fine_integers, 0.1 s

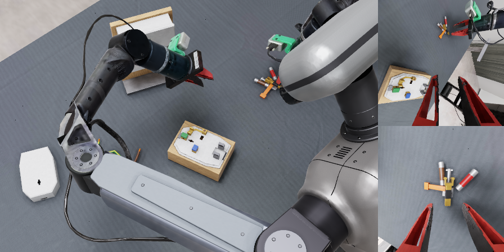R 353 -250 48, 15 32 -94, 21 -94 -28, 42. L 415 0 216, -36 -62 -70, -48 -52 71, 29. Camera -28 461 1132, 36 -33 -87, -68 -73 0
35312,-24978,4847,-28099,-2698,-2549,4200,41538,-25,21553,22143,-7906,-1837,2860

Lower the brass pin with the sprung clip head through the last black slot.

35238,-25122,4294,-27429,-2380,-2098,1870,41518,-14,21550,22139,-7918,-1839,2958
